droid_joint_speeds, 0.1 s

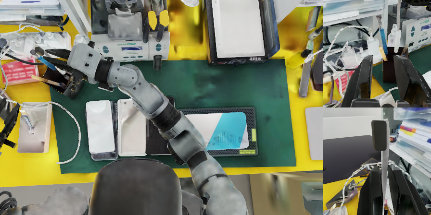R joints -67 11 23 22 17 19 31, 313 213 225, 26 97 2, 97 -25 -3, 8. L joints -62 124 -126 -14 -101 -69 -40, 210 303 186, 91 -36 -19, -38 -92 -7, 25. Camera 134 -5 854, 12 -3 -99, 3 -100 3

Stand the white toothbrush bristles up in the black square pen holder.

[0.04, 0.00, 0.02, 0.00, -0.02, -0.02, 0.01, 1.00, 0.00, 0.00, 0.00, 0.00, 0.00, 0.00, 0.00, 0.69]
